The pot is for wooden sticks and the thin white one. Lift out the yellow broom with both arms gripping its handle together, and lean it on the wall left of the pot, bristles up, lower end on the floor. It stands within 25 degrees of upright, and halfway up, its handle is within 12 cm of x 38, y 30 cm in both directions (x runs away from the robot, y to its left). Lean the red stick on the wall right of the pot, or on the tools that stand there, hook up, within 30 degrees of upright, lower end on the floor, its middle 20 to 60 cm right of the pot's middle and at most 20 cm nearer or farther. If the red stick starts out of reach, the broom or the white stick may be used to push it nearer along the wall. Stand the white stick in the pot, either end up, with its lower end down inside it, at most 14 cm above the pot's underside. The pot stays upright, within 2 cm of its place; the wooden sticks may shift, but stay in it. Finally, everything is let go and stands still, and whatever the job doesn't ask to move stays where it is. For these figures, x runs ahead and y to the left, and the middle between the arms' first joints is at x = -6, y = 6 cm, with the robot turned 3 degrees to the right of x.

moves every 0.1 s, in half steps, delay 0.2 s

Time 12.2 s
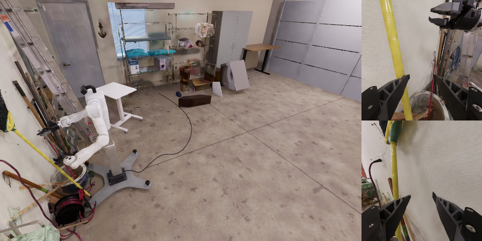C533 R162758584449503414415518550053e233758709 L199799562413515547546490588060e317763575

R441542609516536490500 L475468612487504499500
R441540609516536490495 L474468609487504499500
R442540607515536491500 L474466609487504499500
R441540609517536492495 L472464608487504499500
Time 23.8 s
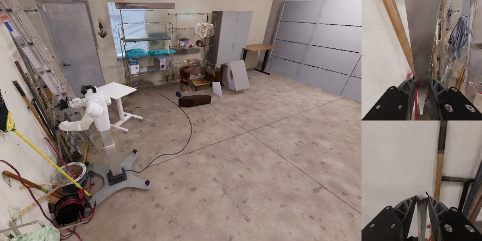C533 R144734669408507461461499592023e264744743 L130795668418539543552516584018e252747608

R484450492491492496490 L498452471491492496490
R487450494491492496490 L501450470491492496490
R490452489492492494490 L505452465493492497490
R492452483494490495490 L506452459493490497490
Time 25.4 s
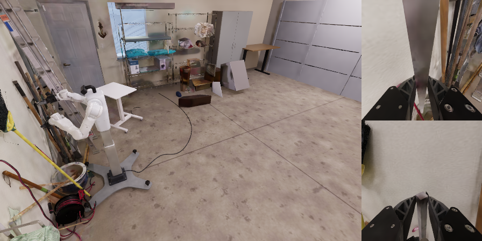C533 R144703632422512438440515578023e223742729 L139765623418554518532520593018e261754581

R502496477e481488493 L506498472
R499500493e492486507 L503500488e502496486
Le499496488
L500500496
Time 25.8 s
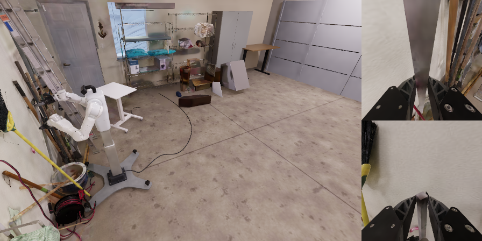C533 R145703626424513436438515577023e218741725 L141765617417554516530519594018e263754577

hold
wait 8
L500500500500500500540
L500500500500500500540
L499500502500500500535
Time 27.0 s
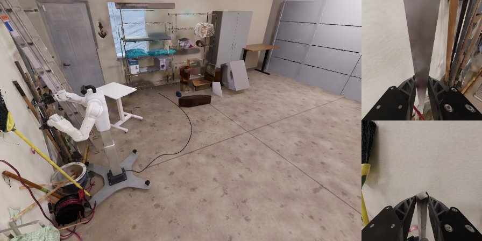C533 R144703627424513437439515577023e218740725 L141765616417554515530520593025e263753576

R503498497 L501498503500500500514
R503498497
hold
hold
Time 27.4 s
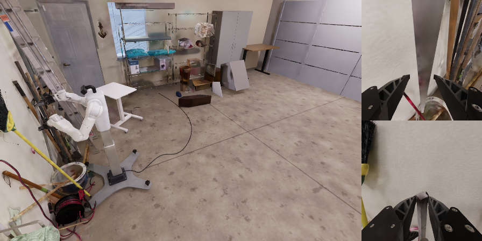C533 R144703627423513437439515578023e217740725 L141765616417554515530520593059e264754576

hold
R502508492503500499490 L516490499
R498514486508500497490 L533478495
R496528476514500493490 L556468488
R494534471515500491490e469478486 L573462485
R492552459518498491490e466474482 L593468466501500503500
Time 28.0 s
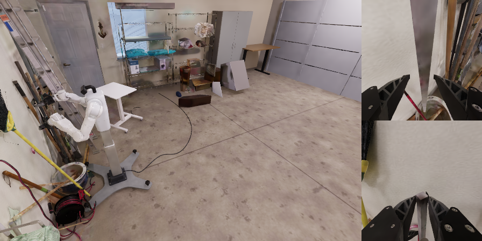C533 R144705625424517438439513578023e216740723 L145761616417554515530520593059e266754574

R489566457522500490490 L604472438501498507500
R483594455523502489490 L610510423508494506500
R480612453521502488490e482498472 L610544423513494506500e651480411
R472630465517502488490e491498485 L612562415513494506500e666452407
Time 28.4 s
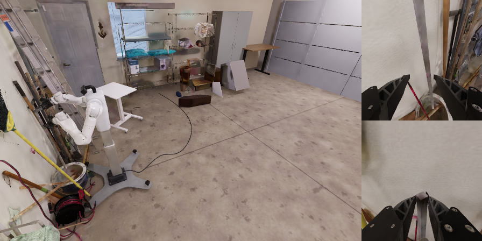C533 R142717617425530441440507580023e211737719 L163752609414549517528517594059e280753560

R466632473511504490490 L612562404509494504500
R465638481509506491490 L614564410507494503500
R466644482507504490490 L615568419508494502500
R465644486507504490490 L604566431507496499500
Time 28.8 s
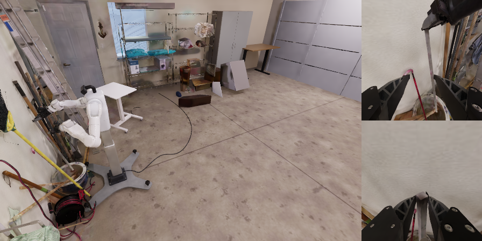C533 R136741611426540446442503582023e209739714 L183757594409537518523508597059e309744545

R464644488507504490490 L594562440508498497500
R466644487507504490490 L574550455506500496500
R467642489507506490490 L559546463503500495500
R469626490504504491490 L540530476e510450489
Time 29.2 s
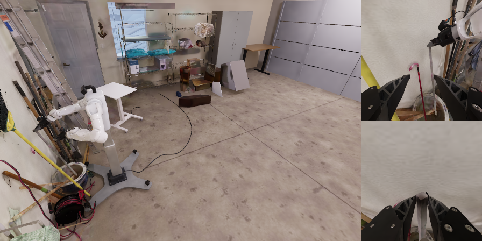C533 R128768607427546450445503583023e211743709 L200764581406530518520502598059e329724537

R471608491503504493490 L528522482499500497500
R473582492504504495490 L518516495
R478562490 L508514497
R478544490502500496490 L501506498
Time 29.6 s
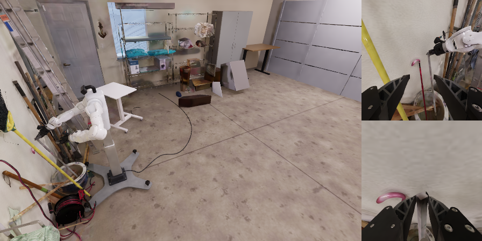C533 R122792605428552453448504585023e211746700 L206768576407530519520500598059e331713534

R482540492 L501504498
R480528491503500497490
R479522488
R485508493501500498520
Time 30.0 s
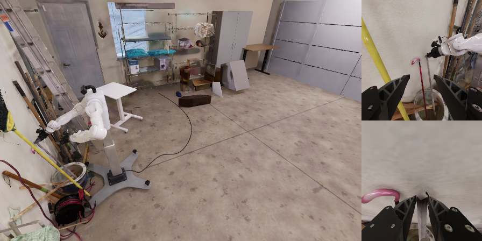C533 R118802603430554454448504585023e210746693 L207769576407531518520500598059e331713534

R496504498500500500520
R500502500500500500517
R499504502
R501504503
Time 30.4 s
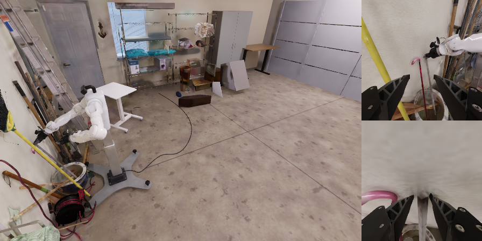C533 R116802602430555455448504585041e209745690 L207769576407531518520501598059e331713534

R502504501
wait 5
R516492509500500500506
R529480518500500500506
R547468526
R563464527
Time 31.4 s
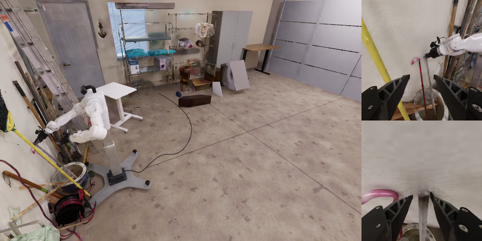C533 R118801603430555455448504585045e210746692 L207769576407531518520501598059e331713534

R564498486495504497500
R557534447491508496500
R549546432491506496500
R533544443495506497500
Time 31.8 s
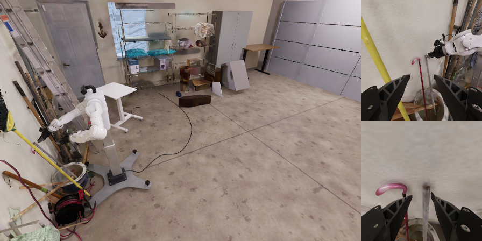C533 R129798603429554455450506587047e214748698 L207769576407531518520501598059e331713534

R518532462496506498500
R515522472
R505510489
R502504496
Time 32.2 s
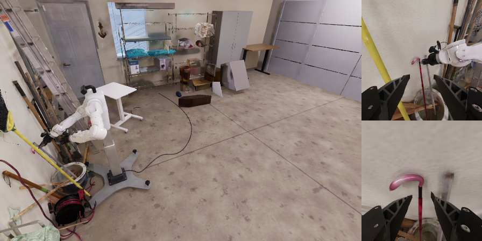C533 R135805592428553455453511588047e217752689 L207769576407531518520501598059e331713534

hold
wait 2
R485506493
R472514485
R464518479499500502493
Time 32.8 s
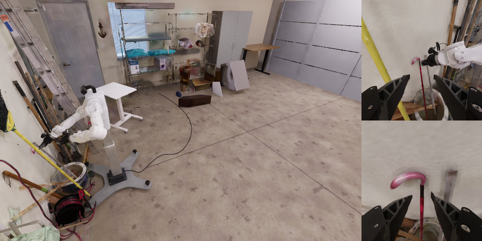C533 R135807591428553456454511588047e217752686 L207769576407531518520501598059e331713534

R462518478499500502493
R466518482500500500491
R470514484500502500494
R474512486501502503493
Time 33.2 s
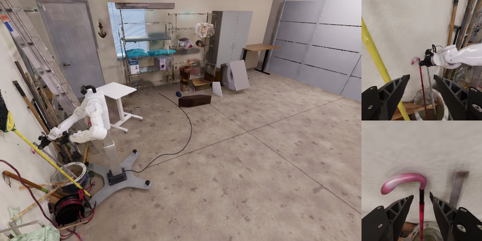C533 R129811588428553455454511588040e216750678 L207769576407531518520501598059e331713534

R478510485
R488506492500500500466
R495500497500500500468
R498498499500500500481
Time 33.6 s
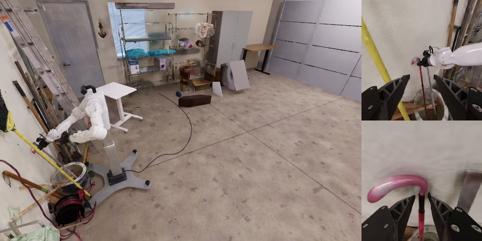C533 R124814585427553456454510588019e215747670 L207769576407531518520501598059e331713534

R498498499500500500489
R498498499500498500489
R498498499500498500489
hold
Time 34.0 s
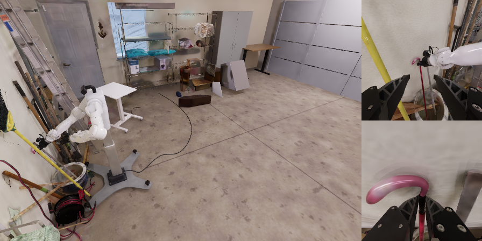C533 R124814585427553456454510588012e215747670 L207769576407531518520501598059e331713534

hold
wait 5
R505478504
R511460510499502502490
R523438513496500505490
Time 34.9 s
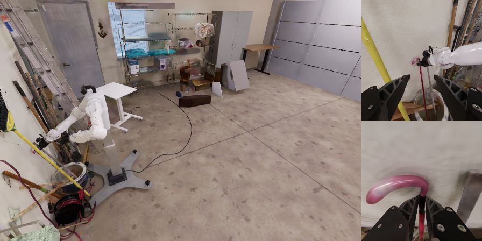C533 R124813585427553456454509588012e215747673 L207769576407531518520501598059e331713534

R532428517496500505490
R535412519496500505490
R539404516496498505490
R540394510495498506490
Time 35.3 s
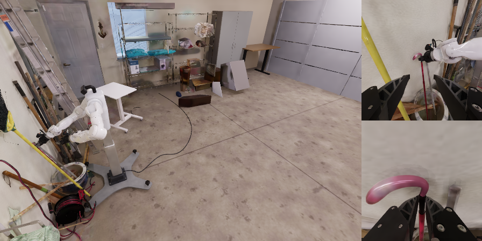C533 R128800588425550456454509588012e214749682 L207769576407531518520501598059e331713534

R540390505497500505490
R542382495499498506490
R542376491498498508490e506506496
R542372486498498508490e507506481
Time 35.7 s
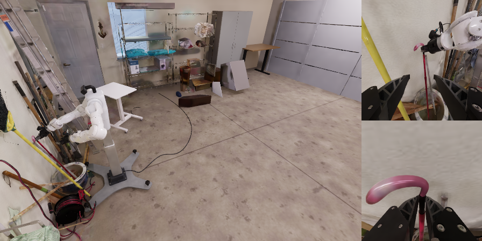C533 R136779590424547456454508588012e214750691 L207769576407531518520501598059e331713534

R543372483499500506490
R545370479499498506490
R543364478498498508490
R532366497498500508490
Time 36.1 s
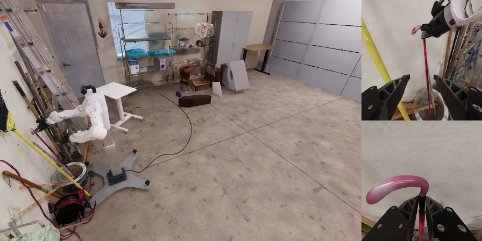C533 R144754589421544457453504588012e215750687 L207769576407531518520501598059e331713534

R525366514498500508490
R488404559499502506490
R460440592497504505490e466474568
R434476619501510503490e466470608
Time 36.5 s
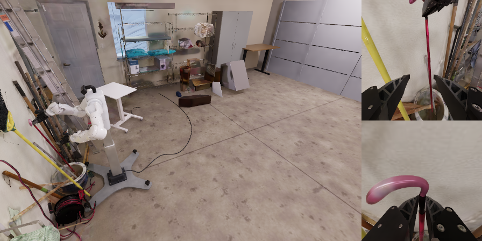C533 R149729591420541457453501588012e212747682 L207769576407531518520501598059e331713534

R429486621503510503490
R429494619501508503490
R433502621502508501490e497460620
R432504623502508501490e501448622
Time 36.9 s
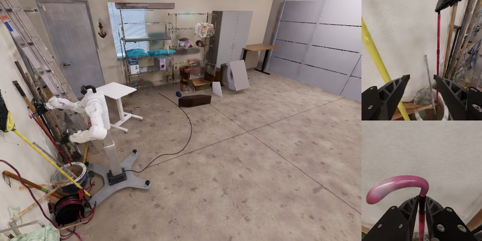C533 R137724612417539460457500590012e208742699 L207769576407531518520501598059e331713534

R430498624503508503490
R429512621502510501490
R429524619503510499490
R437564594503508497490e526468567
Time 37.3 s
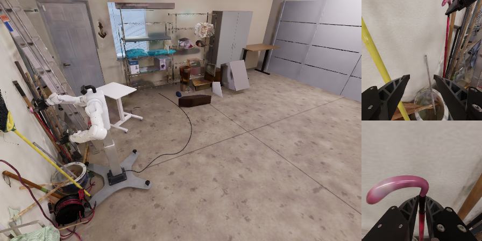C533 R123724636415538463460499592012e209734720 L207769576407531518520501598059e331713534

R443598571503508499490e526484545
R460632534504506495490
R471642511503504495490
R483634494501502494490
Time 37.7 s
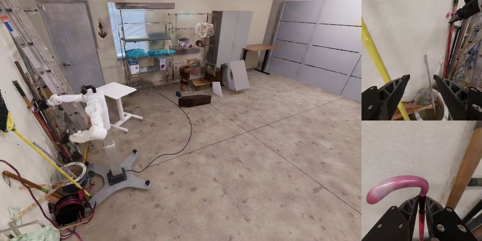C533 R111736652413538468465498594012e214730731 L207769576407531518520501598059e331713534

R485622495503502495490
R487598494
R491582496502502496490
R495556497
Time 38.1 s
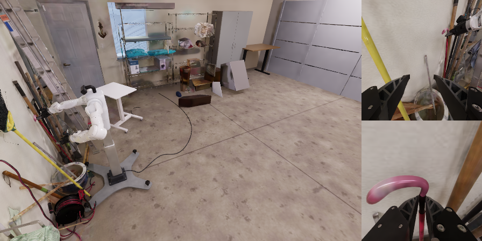C533 R106762652414540470466498594012e215735728 L207769576407531518520501598059e331713534

R497538497
R498518499
R501510498
R501504498
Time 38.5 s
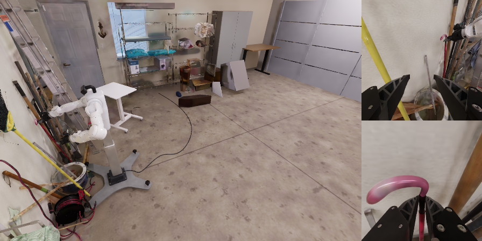C533 R105770652414541471467498594012e215738726 L207769576407531518520501598059e331713534

R501504498
R501504498
R501504498
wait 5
R499520497
R497540497
R495572496
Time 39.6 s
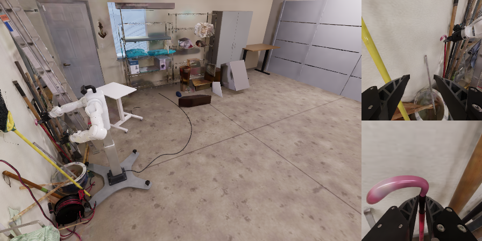C533 R104771651414541471467498594012e215738725 L207769576407531518520501598059e331713534

R491590496
R489614495500502496490
R487626494
R486614491502500496490
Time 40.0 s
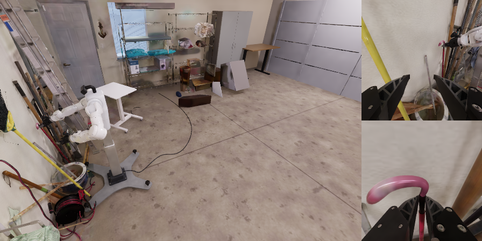C533 R103786650414541471467498594012e216742720 L207769576407531518520501598059e331713534

R484596492
R479566493502502496490
R478548490
R474528486501500498490
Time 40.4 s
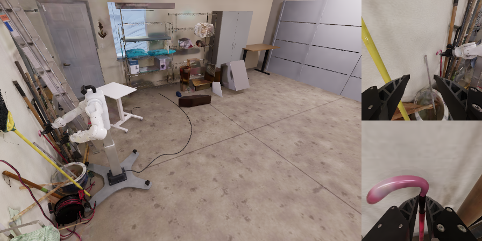C533 R100810649415544471467498594012e214747707 L207769576407531518520501598059e331713534

R473522487502500496490
R472510489503502497490
R473504487503502497490
R484502492
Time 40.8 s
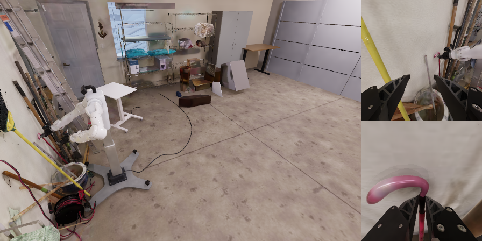C533 R095815646416546472468498595012e211746697 L207769576407531518520501598059e331713534

R491500500
R497498501
hold
hold
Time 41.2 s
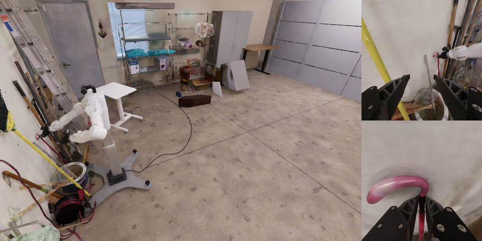C533 R093816645416547473468498595012e209745692 L207769576407531518520501598059e331713534

hold
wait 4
R499500502500500500529
R499500502500500500529
R500500500500500500523
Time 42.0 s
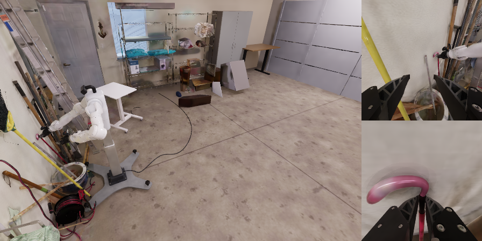C533 R093815645416547473468498595017e209745692 L207769576407531518520501598059e331713534

R500500500500500500505
hold
hold
hold
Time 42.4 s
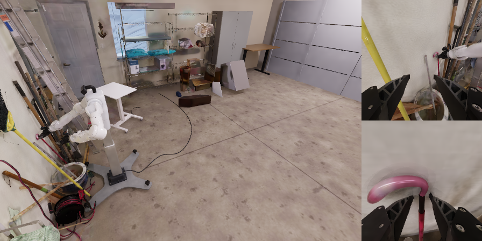C533 R093815645416547473468497595040e209745694 L207769576407531518520501598059e331713534

R514492504
R527484508
R545480517498498499508
R557474520498498499509
R569470523500500500511
R574466521500500500507
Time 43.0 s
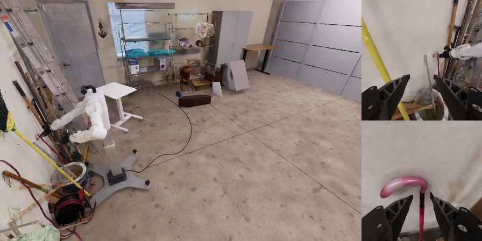C533 R099811647416547472467498595045e213746704 L207769576407531518520501598059e331713534

R567472518499498497508
R554478516501498498505
R536484512
R527492508
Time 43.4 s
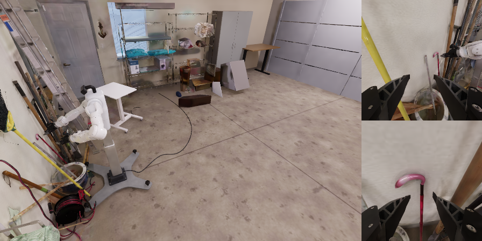C533 R112804651416547472467498595057e220746719 L207769576407531518520501598059e331713534

R513496506
R505500503
hold
hold
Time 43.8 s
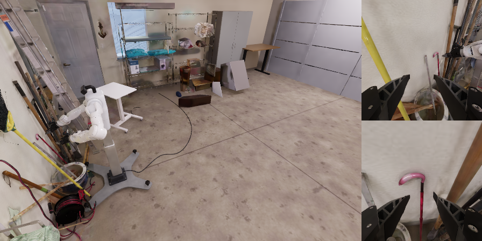C533 R116802652416547472467497594058e222745723 L207769576407531518520501598059e331713534

hold
hold
hold
hold
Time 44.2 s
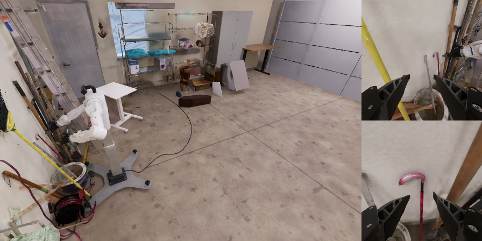C533 R116802652416547472467497594058e222745723 L207769576407531518520501598059e331713534

hold
hold
hold
hold
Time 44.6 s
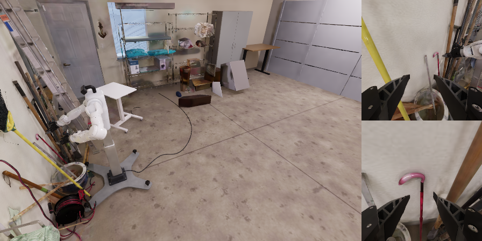C533 R116802652416547472467497594058e222745724 L207769576407531518520501598059e331713534

hold
hold
hold
hold
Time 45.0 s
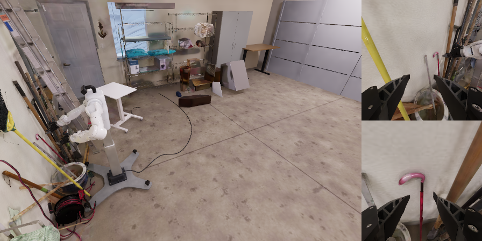C533 R116802653416547472467497594058e222745724 L207769576407531518520501598059e331713534

done
